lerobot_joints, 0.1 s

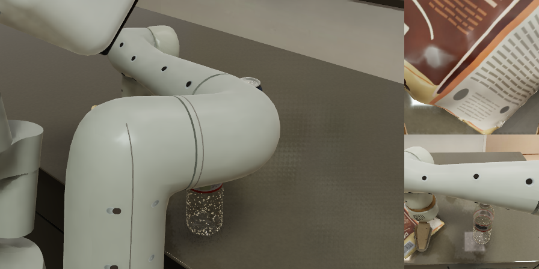R joints 13 10 54 88 -6 81 -20, 397 146 6, 0 14 -99, 100 -3 0, 164. Camera -160 -488 575, 66 56 -50, 65 -76 0
{"j1.pos": 13.1, "j2.pos": 9.7, "j3.pos": 53.8, "j4.pos": 87.6, "j5.pos": -6.3, "j6.pos": 80.9, "j7.pos": -19.7, "grip.pos": 100}

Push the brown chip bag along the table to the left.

{"j1.pos": 13.6, "j2.pos": 10.1, "j3.pos": 53.9, "j4.pos": 87.3, "j5.pos": -6.5, "j6.pos": 80.3, "j7.pos": -19.5, "grip.pos": 100}
